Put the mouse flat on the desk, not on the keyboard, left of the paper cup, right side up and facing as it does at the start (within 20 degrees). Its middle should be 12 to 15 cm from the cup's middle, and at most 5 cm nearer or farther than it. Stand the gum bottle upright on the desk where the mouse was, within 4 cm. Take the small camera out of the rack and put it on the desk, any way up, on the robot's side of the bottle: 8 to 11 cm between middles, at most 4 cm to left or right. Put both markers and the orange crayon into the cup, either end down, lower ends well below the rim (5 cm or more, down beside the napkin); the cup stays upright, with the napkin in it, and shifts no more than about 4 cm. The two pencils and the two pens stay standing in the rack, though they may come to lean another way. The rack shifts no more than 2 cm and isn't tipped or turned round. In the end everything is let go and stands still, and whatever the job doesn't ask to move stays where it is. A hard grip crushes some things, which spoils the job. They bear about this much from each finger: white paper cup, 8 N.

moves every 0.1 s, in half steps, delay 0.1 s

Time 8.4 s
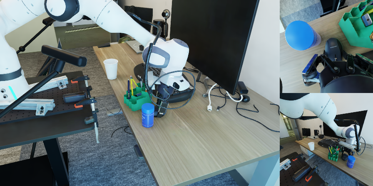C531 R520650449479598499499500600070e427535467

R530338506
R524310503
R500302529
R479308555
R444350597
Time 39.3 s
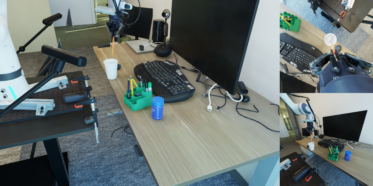C531 R460594552490599495420495559013e380481488

R507508496493506497490
R506500498495506496490
R506496498495506496490
R506496498495506496490
R506496498495504496490
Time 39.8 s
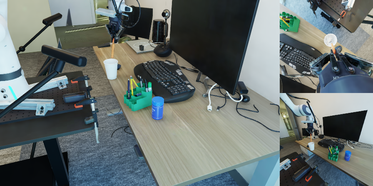C531 R460596552490599494420496560013e382482489

R504496499496504498490
hold
hold
hold
R499502496
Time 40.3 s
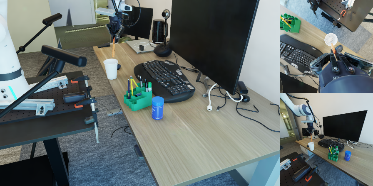C531 R461596552492599493421498562013e382482489

R499500496
hold
hold
hold
hold
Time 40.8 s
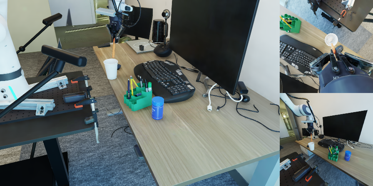C531 R461596552491599492421498562013e382482489

hold
hold
hold
R501516504500498493490
R502534511499498488490
R502552511501498487490
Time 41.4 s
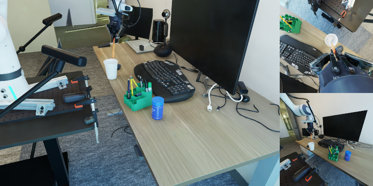C531 R461596552492599491421499561013e382482490

R498566508502500489490
R496572501503502493490
R498572497503502493490
R498568497504502495490
R498566497504502495490
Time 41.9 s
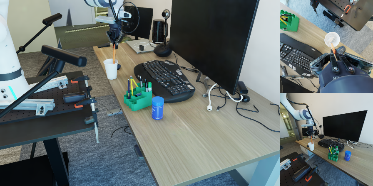C531 R461607553495599490420502560013e384484492

R496558498504502495490
R495550496504502495490
R495542496504502495490
R495538496503502493490
R496530498501502494490
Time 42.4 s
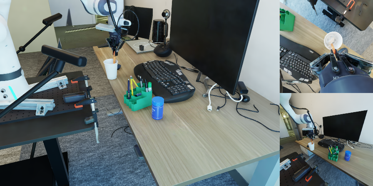C531 R460617552495599491420502561013e388487494

R494524499
R496516501
R498510501504502495490
R500506500504502495490
R500504500504502495490
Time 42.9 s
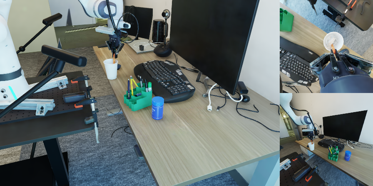C531 R460620552495599490420502561013e389488495

R498504501504502495490
R498504501504502495490
R497502499
R496500498
R498496497
R498494497
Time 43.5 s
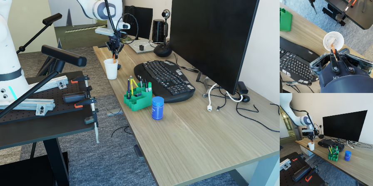C531 R460621552497600491421503561013e389488495

R498492497
R499492498
R499494498
hold
hold
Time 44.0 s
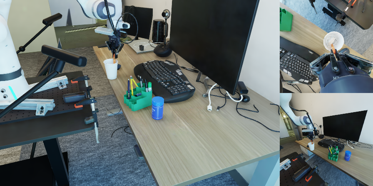C531 R460620552497600492421503561013e388487495

hold
hold
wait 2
R500502500500500500523
R500502500500500500523
R500502500500500500522
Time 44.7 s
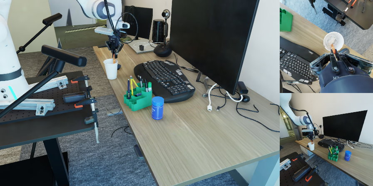C531 R460620552497600491421503561018e388487494

R500500500500500500514
R500478500500500500505
R500456500
R512416492501494502500
R519384482499490503500
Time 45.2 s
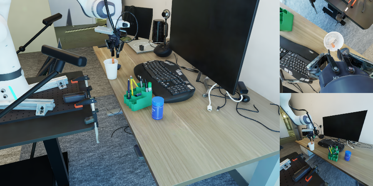C531 R460618552498600492421504561036e387486493

R546398439501470504500
R570426399503452508500
R585464364504440509500
R591492348505434511500
R590504349505430511500
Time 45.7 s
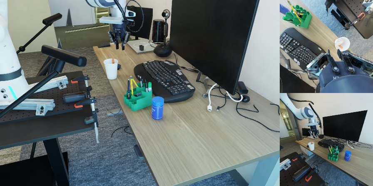C531 R470603540500600491411504546036e383482487

R585506357505428511500
R589506367507428510500
R595508372507428507500
R603510374507428507500
R608514373509428506500
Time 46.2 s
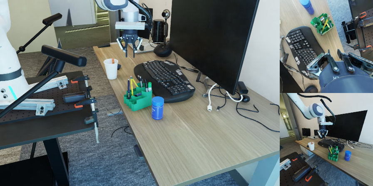C531 R487602506499600491400499500036e388482478

R611516374509428506500
R610518377509430506500
R600528390509438506500
R591536406509444506500
R566556444509460506500
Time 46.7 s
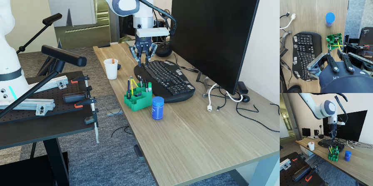C531 R504603479500600491408497460036e396487471

R545570477508476504500
R529566505508486504500
R524554515508492502500
R522534514507494500500
R522518514506494498500
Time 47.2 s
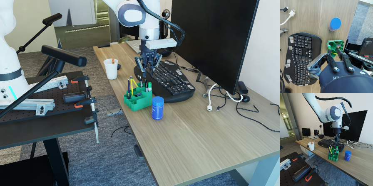C531 R508612472498600492414494450036e403493468

R520510513506494498500
R520508513506494498500
R518508512507494500500
R518510512507496500500
R516510509507496500500
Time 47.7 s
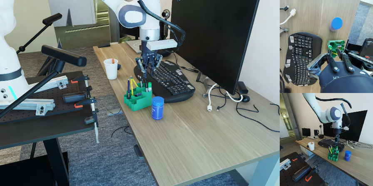C531 R509613473499600492414495448036e404493468

R512510507
R507506503
hold
hold
hold
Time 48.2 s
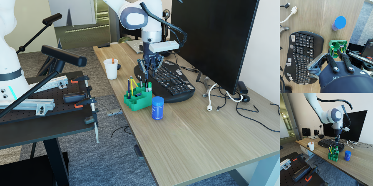C531 R511615474499600495415496447036e405495468

hold
R497498499
R496498498
R496498498
R496498498
R496498498
R496498498
R496498498
R497498499
R497498499
R497498499
R497498499
R497498499
R496514498501502497500
R497532495501502494500
R496542493503502493500
R496548493
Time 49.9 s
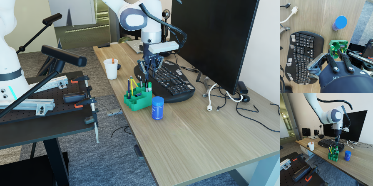C531 R511616474500600496415498447036e405495468

R498548494
R502548496
R504546499
R506544498
R506536498
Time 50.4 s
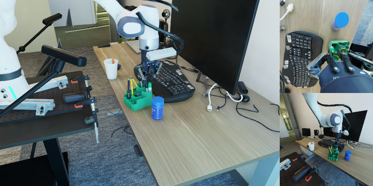C531 R509623473501600497415499447036e407497467

R508528497
R508520497
R508514497
R508512497
R508512497
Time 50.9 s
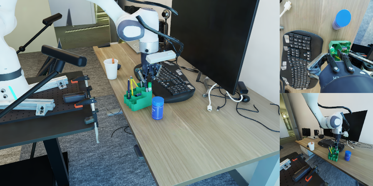C531 R509626473501600497415499447036e408498467

R506512498
R507508500
R506504501
R506500501
R506498501
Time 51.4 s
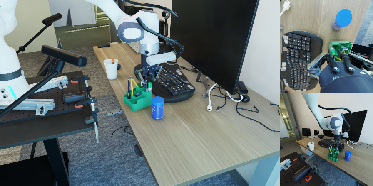C531 R510628472502600497415500448036e409499467

R504498502
hold
hold
hold
hold
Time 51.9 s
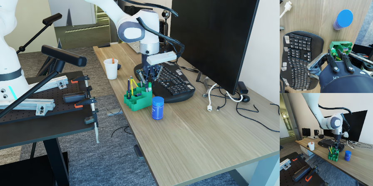C531 R510627473502600497415500447036e409499467

R499500498498500501464
R499500498500500500464
R499500498500500500466
R499500498501500502476
R499500498501500502482
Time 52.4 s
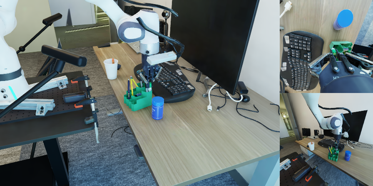C531 R510627473502600497415500447018e409499467

R499500498501500502482
R499500498501500502482
hold
hold
hold
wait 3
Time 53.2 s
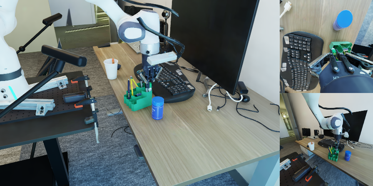C531 R511627472502600497415500448018e409499467

R498500504
R498500504
R498500504
R498498504
R498500504
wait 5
R492484498
R486468497
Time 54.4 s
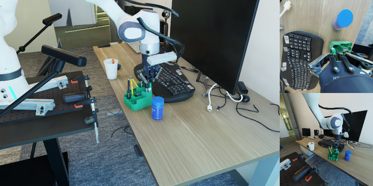C531 R510627473501600497415500448018e409499467

R483442497
R482418495
R481402496
R479396494
R478392496
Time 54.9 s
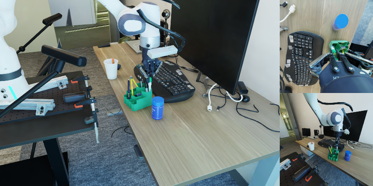C531 R510620473501600497415499447018e406496467

R477390494
R475370502499498498490
R473352510499496498490
R449372553497482499490
R425400593498470501490
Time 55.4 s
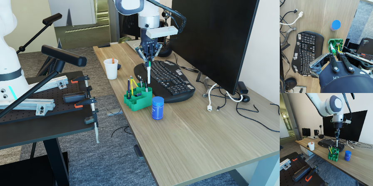C531 R508597474501600497416499446018e396487467

R403442625498462501490
R385472638498458501490
R378486638498456501490
R378488631498454501490
R383486628499454498490
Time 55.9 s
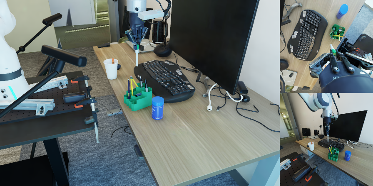C531 R492587500499600498433498426018e384480472

R387484626501454497490
R389482626499456496490
R392482627501456494490
R395484625501456494490
R398486625502456496490
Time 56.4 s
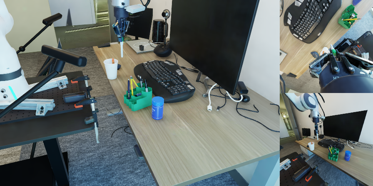C531 R471586528497600498459496409018e375476477

R410496610502460496490
R421504598502464496490
R443522569504474495490
R463536549503482493490
R485540524503490493490
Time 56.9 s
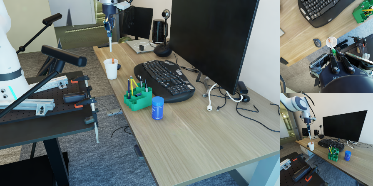C531 R454587549496600497482497402018e370475481

R499538510503494493490
R509526503503498493490
R514514500503498493490
R514506500502500492490
R513502498502500492490
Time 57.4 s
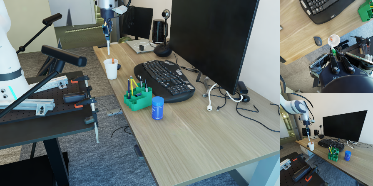C531 R451592552495600498486497401018e372476482

R513500498502500492490
R513500498502500492490
R511500495500500493490
R508500494
R504498495
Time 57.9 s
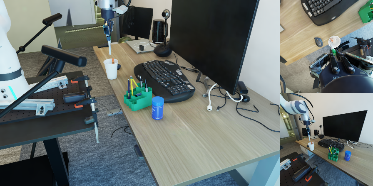C531 R453592552498600499486499401018e372476482

hold
R497496499
R497496499
R497496499
hold
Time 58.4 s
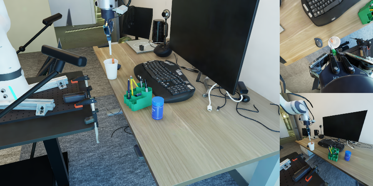C531 R454592552499600499487499401018e372476482

hold
hold
hold
hold
hold
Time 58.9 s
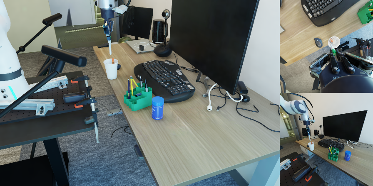C531 R453592552499600499486499401018e371475482

R493516500499500496490
R486532500499500491490
R487548502501500490490
R488556501500500493490
R496560501
R503564501
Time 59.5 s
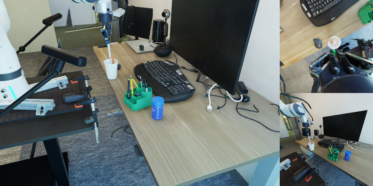C531 R451598551504600498486498401018e371476482

R508568504
R510572508
R509572511
R509574511
R508566509
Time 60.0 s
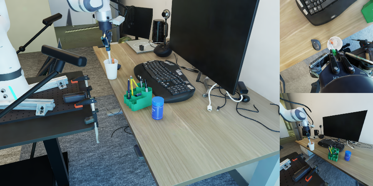C531 R451609550505600498486498401018e376478484

R507558510
R506548508
R506544508
R506536508
R504530507
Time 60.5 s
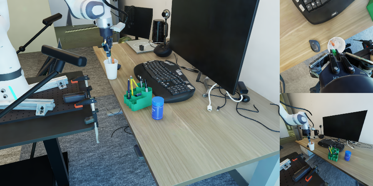C531 R451617550505600498486498401018e381481486

R504522507
R506516508
R506512508
R506512508
R506512508
R506512508
R504510507
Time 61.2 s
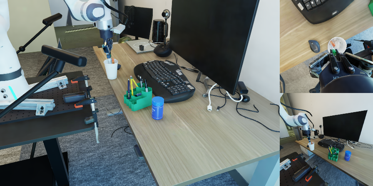C531 R451619550505600498486499401018e383481486

R504508507
R506504506
R506500506
R505498504
hold
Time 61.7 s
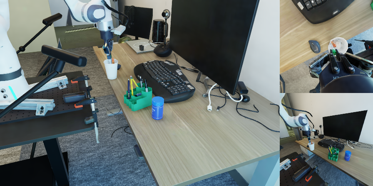C531 R452621551504600499486499401018e384482487

hold
hold
R496500498
R498500497
R498500497
R498500497
R498500497
R498500497
R498500497
R498500497
R498500497
R496500498
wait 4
R499498498500500500514
R499498498500500500514
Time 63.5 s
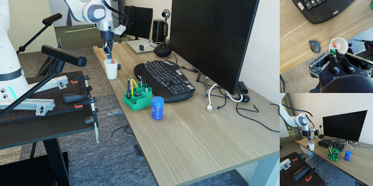C531 R452621551504600498486499401018e385482487

R499498498500500500514
R499498498500500500507
R496474498
R493450497
R504410485500508500500
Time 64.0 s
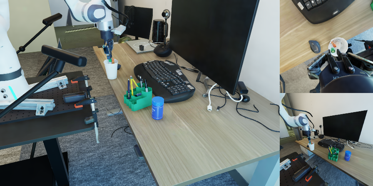C531 R452620551504600498486499401032e384482486

R515376476497514499500
R551392435493534497500
R581424401489554495500
R604464371488568493500
R617494358486574493500
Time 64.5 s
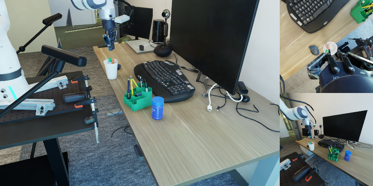C531 R459604540506599492467494406032e376477482

R624506358483576489500
R627512366484576487500
R628514372485576484500
R630516373483576482500
R630516373485576481500
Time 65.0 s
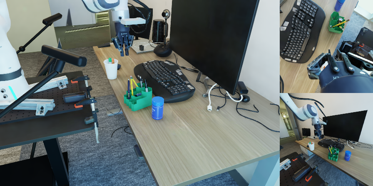C531 R480603511507597477425490434032e383480479

R631518375484574479500
R620526384486564478500
R611532395487556480500
R582552424491538487500
R557566448496524493500
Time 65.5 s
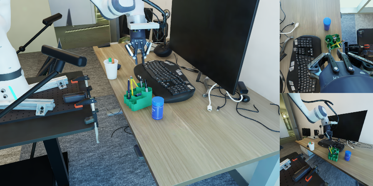C531 R500605487508593465404498472032e394486479

R537564473498512497500
R528554488
R525536498
R523522502
R523514502
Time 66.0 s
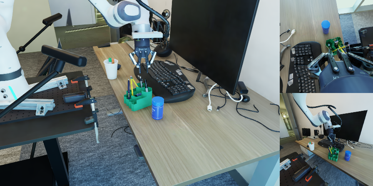C531 R503613481505592462402498480032e400492480

R521512503
R521512503
R516512502
R513510501
R506508501
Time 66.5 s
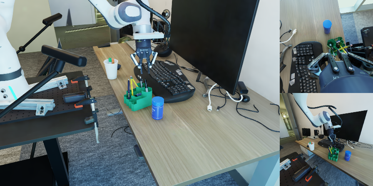C531 R505614481507592462402499480032e401492480

R502502503
hold
R499498503
R497498502
R497498502
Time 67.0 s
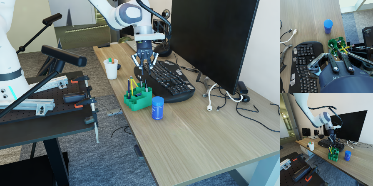C531 R506614481508592463402500480032e402493480

R496498501
hold
R496498498
R496498498
R496498498
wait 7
R500514493
R501528487503498501500
R503540483
R508548483
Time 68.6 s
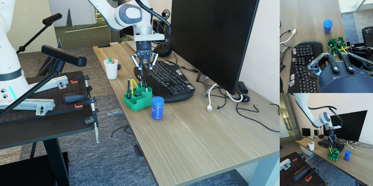C531 R505615480507593463402499480032e402493480

R510550486
R511550488
R512546489
R512544489
R513536491
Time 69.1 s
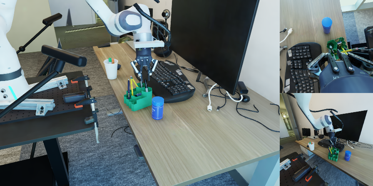C531 R505622477506593464402499480032e404495479

R513528494
R512520497
R513514498
R513512498
R513510498
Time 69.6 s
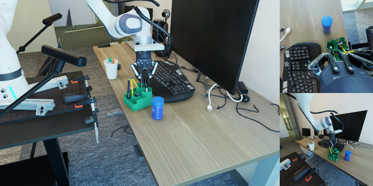C531 R505625477506593464402499480032e406497479

R511510498
R509508499
R507504500
R507500503
R505498504
